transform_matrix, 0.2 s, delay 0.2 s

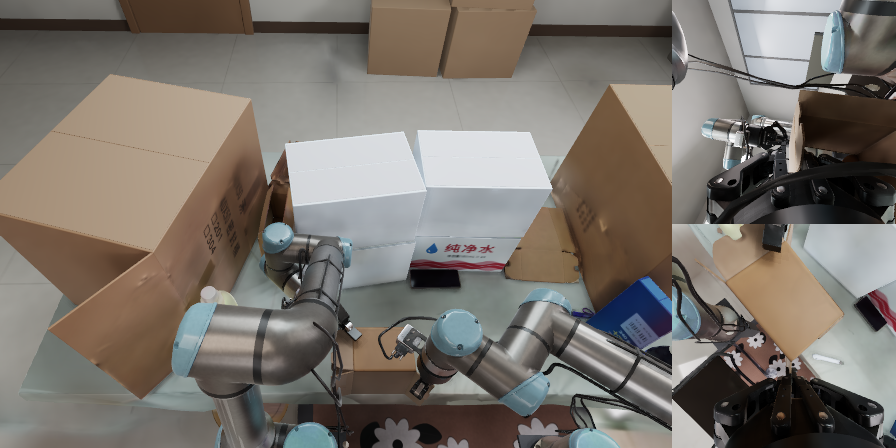R 136 57 284, 4 -1 -100, 77 -63 4, 3. L 229 215 300, -70 -71 6, -10 2 -99, 20. Camera -155 259 1239, 61 0 -80, 1 -100 0
right matrix: 0.633 0.773 0.041 0.136 0.774 -0.633 -0.015 0.057 0.015 0.041 -0.999 0.284; gripper: 0.003
left matrix: -0.709 -0.105 -0.698 0.229 0.700 0.020 -0.714 0.215 0.089 -0.994 0.059 0.300; gripper: 0.020

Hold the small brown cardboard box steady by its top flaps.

right matrix: 0.648 0.762 0.013 0.131 0.762 -0.648 -0.006 0.056 0.004 0.014 -1.000 0.290; gripper: 0.000
left matrix: -0.865 -0.145 -0.479 0.186 0.485 -0.003 -0.875 0.229 0.125 -0.989 0.073 0.301
